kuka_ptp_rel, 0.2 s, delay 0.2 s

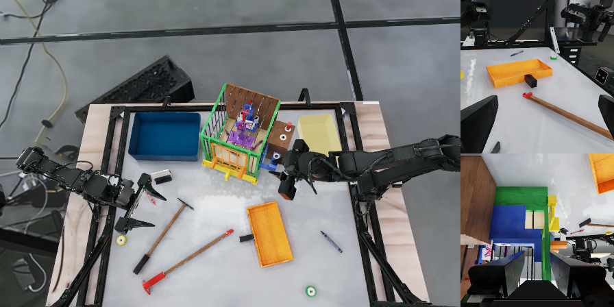R joints 2 58 33 -10 20 13, 52 -135 155, 31 75 -58, -92 38 -1, 35. L joints -24 5 2 -5 -5 -5, -86 231 153, -33 -94 -13, -94 32 8, 80. Camera -277 -1 1026, 40 1 -92, -1 -100 -1

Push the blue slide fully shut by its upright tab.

R: PTP_REL {A1 -0.09, A2 0.16, A3 0.00, A4 0.16, A5 -0.14, A6 0.03}
R: GRIP(0.0)
